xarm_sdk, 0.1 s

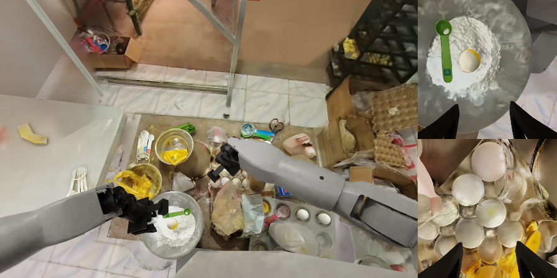R 435 -17 110, 1 -1 -100, 72 69 1, 53. L 209 259 178, -23 -35 -91, -95 -13 29, 51. Base. Head 0 64. Camera 161 62 952, 43 0 -90, 0 -100 0
right.set_servo_cartesian([435.1, -16.8, 109.7, 179.6, 0.8, 134.0])
right.set_gripper_position(499)
left.set_servo_cartesian([209.1, 258.6, 178.5, 162.1, -17.6, -76.5])
left.set_gripper_position(483)
base.move(0.0, 0.0, 0.0)
head.move(0.0, 64.3)

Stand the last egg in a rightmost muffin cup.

right.set_servo_cartesian([433.8, -12.6, 94.2, 179.5, 0.5, 134.3])
right.set_gripper_position(514)
left.set_servo_cartesian([209.2, 258.7, 178.4, 162.1, -17.5, -76.5])
left.set_gripper_position(487)
